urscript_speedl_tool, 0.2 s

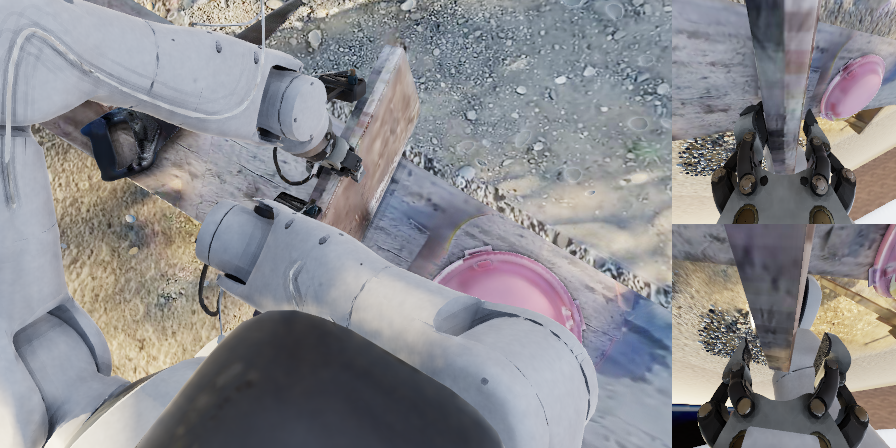R -80 841 57, 5 99 -13, 91 -10 -39, 90. L 14 852 255, 34 94 -7, 86 -34 -38, 48. Camera 1026, 0 98 19, 100 0 0

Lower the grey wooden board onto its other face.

speedl(in_tool([-0.007, -0.001, -0.091, 0.00, 0.00, 0.00]), a=5) # right
rq_move(64) # right
speedl(in_tool([0.000, 0.000, 0.000, 0.00, 0.00, 0.00]), a=5) # left
rq_move(156) # left
